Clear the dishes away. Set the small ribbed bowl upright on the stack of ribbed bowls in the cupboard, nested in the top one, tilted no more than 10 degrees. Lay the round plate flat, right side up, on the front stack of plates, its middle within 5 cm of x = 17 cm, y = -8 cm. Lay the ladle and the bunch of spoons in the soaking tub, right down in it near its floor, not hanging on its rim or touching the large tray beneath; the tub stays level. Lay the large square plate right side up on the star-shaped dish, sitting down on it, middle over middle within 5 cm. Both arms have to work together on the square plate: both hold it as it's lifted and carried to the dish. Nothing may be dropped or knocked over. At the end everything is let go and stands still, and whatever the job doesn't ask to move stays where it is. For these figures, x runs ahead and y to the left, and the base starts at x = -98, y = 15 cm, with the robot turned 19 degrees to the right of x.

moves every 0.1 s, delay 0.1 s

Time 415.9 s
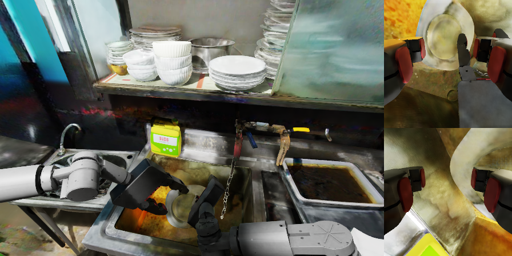C535 R518699393505567574441562448106e574603291 L481682368545584531574446541106e371584301 E500535

R499506499
R497504499500499500500
R496504498499498500500
R496505497
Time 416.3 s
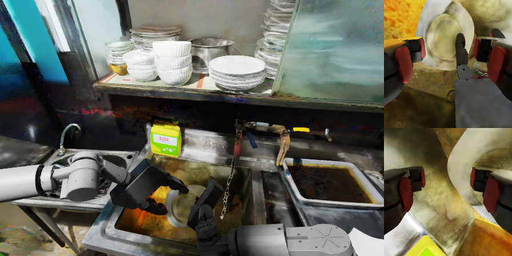C535 R517702393505567574441562448106e573604290 L481682368545584531574446541106e371584301 E500535

R497504498500498500500
R496502499499498500500
R496502499499498500500
R496503498499498500500
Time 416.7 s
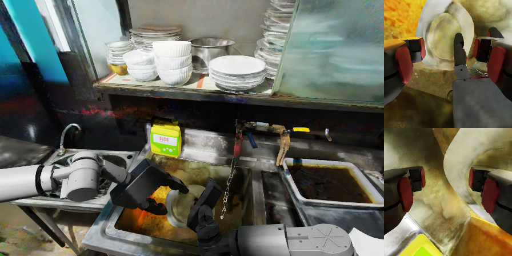C535 R515703392502568574443561445106e573604290 L481682368545584531574446541106e371584301 E500535

R495502498499498500500
R496502499
R497502499499498500500
R498502499
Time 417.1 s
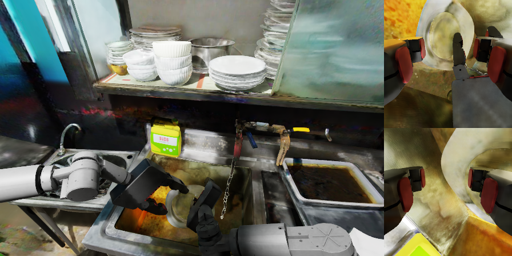C535 R513703392500568573445561443105e574604290 L481682368545584531574446541106e371584301 E500535

R499501499
R498501499499498500500
R497501499
R498501500
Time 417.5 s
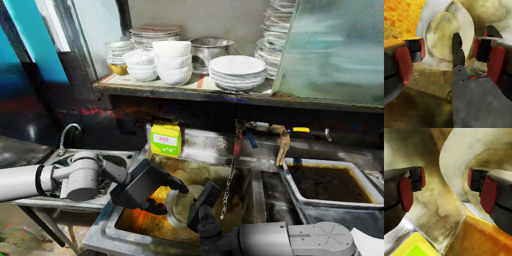C535 R513704392499569572446560442105e575604291 L481682368545584531574446541106e371584301 E500535

R497501499499498500500
R497502499
R497501499499498500500
R497501499
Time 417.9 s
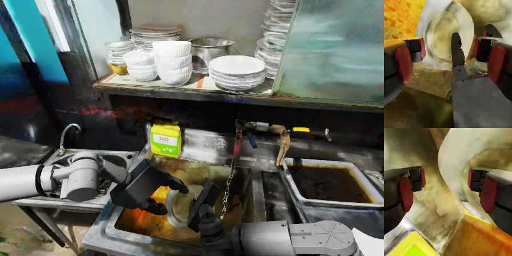C535 R511704392497570572447560440105e576604291 L481682368545584531574446541106e371584301 E500535

R498501499499498500500
R497501499
hold
hold
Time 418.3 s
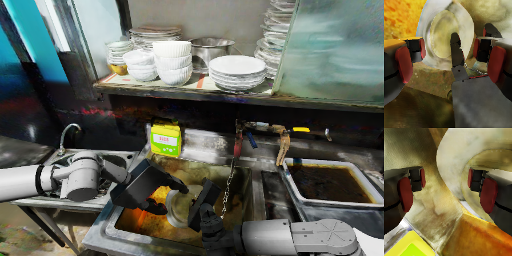C535 R511704392496570571448559438105e577603292 L481682368545584531574446541106e371584301 E500535

hold
hold
R500495500 L499504501501501501500
R500489500 L497507501501501502500
R501492501 L498505501
